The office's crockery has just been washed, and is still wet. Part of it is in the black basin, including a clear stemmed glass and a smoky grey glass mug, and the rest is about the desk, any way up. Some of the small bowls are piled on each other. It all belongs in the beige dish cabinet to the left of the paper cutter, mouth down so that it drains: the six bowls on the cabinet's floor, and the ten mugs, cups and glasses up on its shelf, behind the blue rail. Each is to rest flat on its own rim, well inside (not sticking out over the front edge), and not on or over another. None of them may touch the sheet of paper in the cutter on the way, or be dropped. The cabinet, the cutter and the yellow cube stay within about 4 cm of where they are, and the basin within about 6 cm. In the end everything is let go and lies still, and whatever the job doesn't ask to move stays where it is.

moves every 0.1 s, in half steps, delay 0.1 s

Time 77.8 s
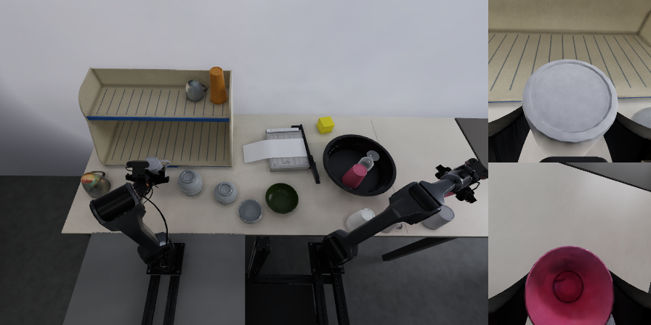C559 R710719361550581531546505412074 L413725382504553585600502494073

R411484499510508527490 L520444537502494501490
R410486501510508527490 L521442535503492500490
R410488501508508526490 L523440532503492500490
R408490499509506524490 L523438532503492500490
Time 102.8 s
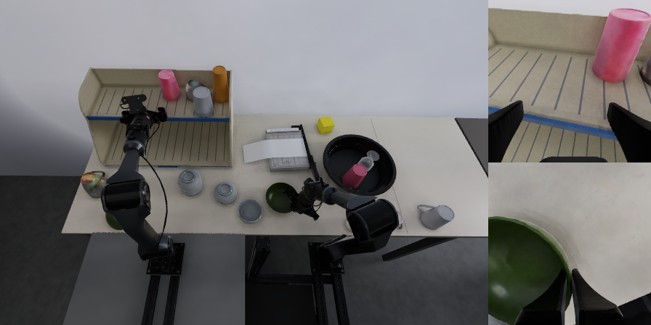C559 R557745344484598513575521437006 L407685422479548585598505521099

R501482498 L449512455509492504500
R499464502502500501495 L450512456509492504500
R500442503 L450514456508494506500
R500426510 L450514456510494507500
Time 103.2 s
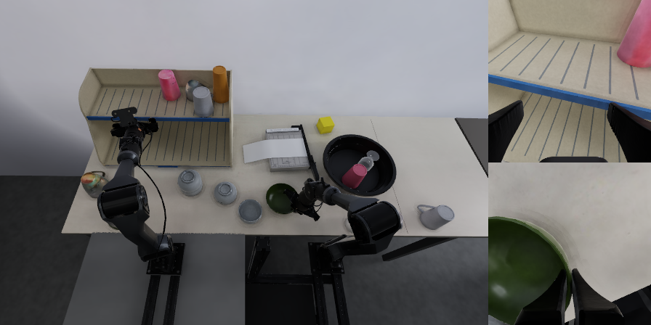C559 R557743343483598511575520437006 L397692413473547584596506527099

R502442511 L452516454509494504500
R503466510 L453516456510496503500
R503484510 L454518454510496503500
R500488513 L456518455509496504500
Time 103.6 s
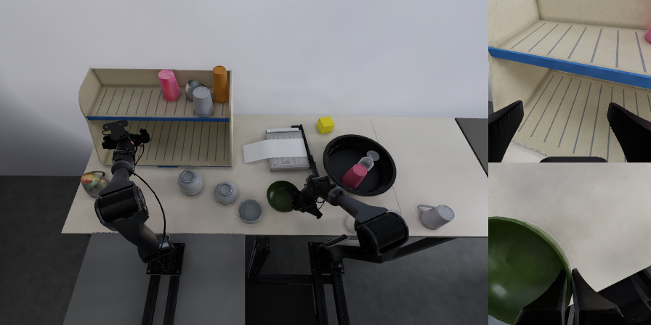C559 R557736342483598510575520437006 L388699404468547583594508532099

R499488514506502499495 L456518455508496503500
R499488514507502500495 L453520456508496503500
R499490512 L453520456506498502500
R500494507 L454524454506498502500
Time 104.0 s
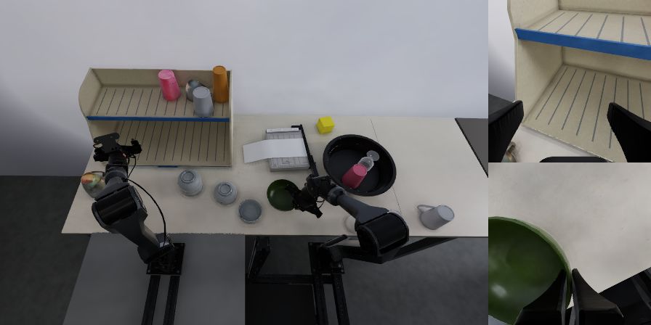C559 R557735343483598512575520436006 L380704396464546582593508536099

R499496504 L454528454506496499500
L456530452
L456530452506496499500
L457530451504498498500
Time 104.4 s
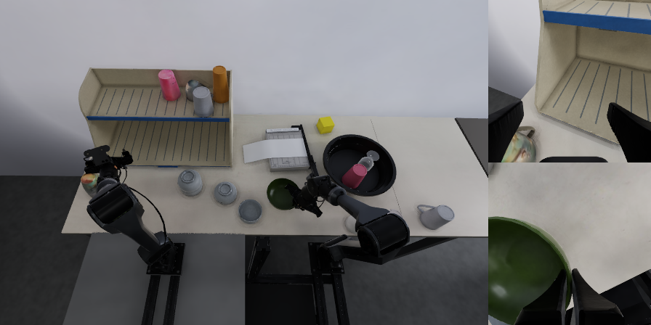C559 R557735344483598513574521437006 L370710385461545580591508540099

L458530452504498498500
L456532452504498498500
L457534454505498496500
L457534454505498496500
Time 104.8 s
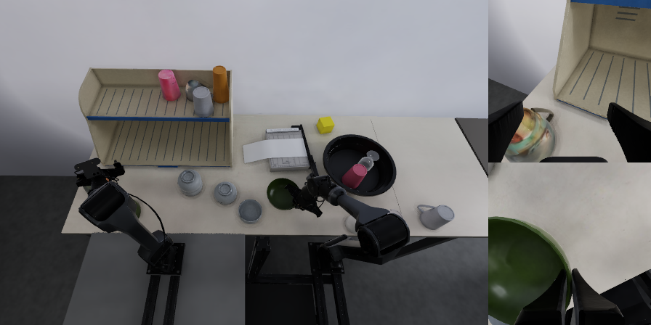C559 R557735344483598513574522437006 L362717376459546579590506543099

L476520472
L478516476
L479516477506502499500
L478516476
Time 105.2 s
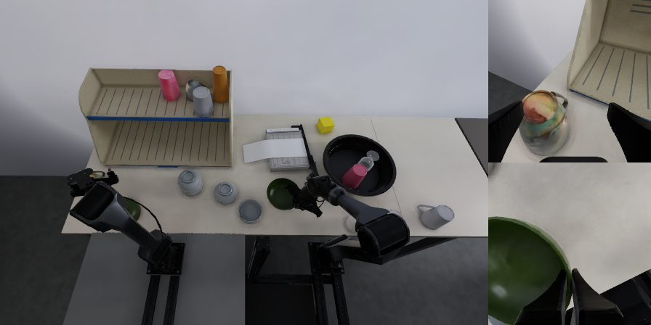C559 R557735344483598513574522437006 L356722369459546578589503545099

L483508485
L486504492
L486502495505502504500
L485500494505502504500
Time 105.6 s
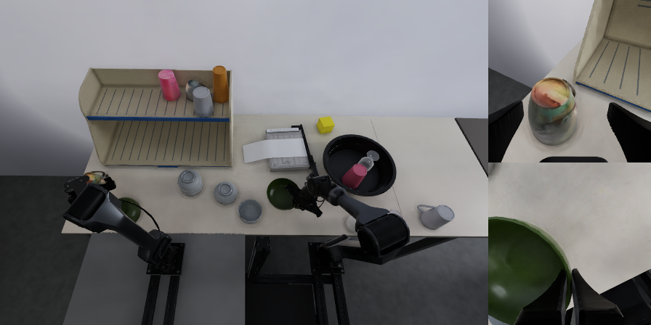C559 R557735344483598513574522437006 L354726364459547578589501546099

L484498495505502504500
L485496497505502504500
L486496499505502504500
L486496499505502504500
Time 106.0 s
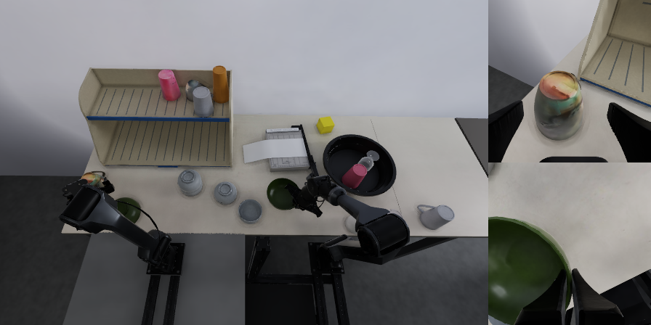C559 R557735344483598513574522437006 L352728362459547578589500546099

L486494499505504504500
L489492502504504505500
L494488505504504505500
L496488509504502505500
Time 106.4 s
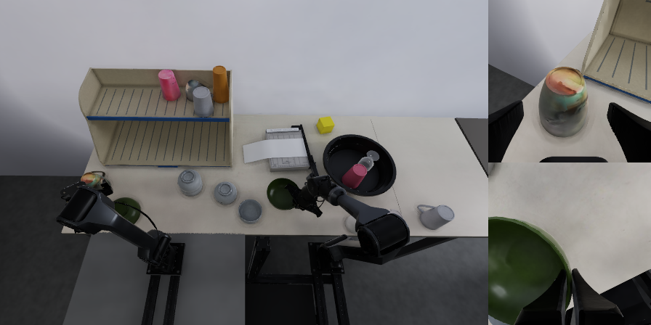C559 R557735344483598513574522437006 L351730360459547578589499547099

L496486509505502506500
L496486509505502506500
L496486509505502504500
L497490508
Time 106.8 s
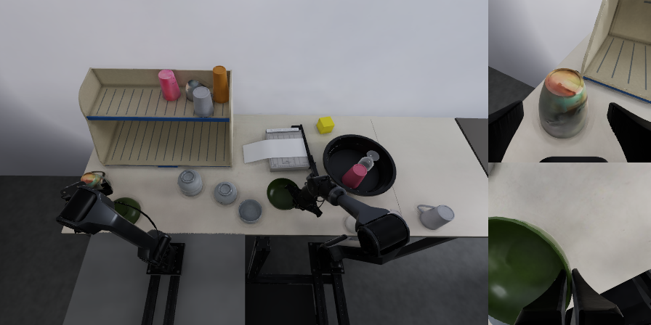C559 R557735344483598513574522437006 L351729361459546579589500546099

L496494505
L498496503
L498496503
L497498500
